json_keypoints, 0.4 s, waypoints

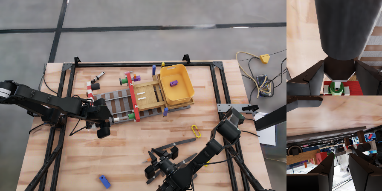R -168 -38 83, 69 61 -39, -57 79 22, 17. L -15 157 99, 11 -49 -86, 98 22 0, 38. Camera -315 -10 1017, 43 1 -90, -1 -100 -1
{"right": {"points": [-249.9, -111.4, 130.7, -156.9, -52.5, 79.4, -178.1, -23.5, 87.6]}, "left": {"points": [-28.6, 215.6, 203.1, 13.0, 162.9, 99.5, -43.4, 150.5, 99.3]}}

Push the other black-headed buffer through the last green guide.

{"right": {"points": [-249.8, -111.4, 130.9, -156.6, -52.9, 79.3, -178.3, -23.0, 87.8]}, "left": {"points": [-23.6, 194.0, 203.6, -0.5, 137.2, 100.0, -20.0, 133.0, 99.9]}}
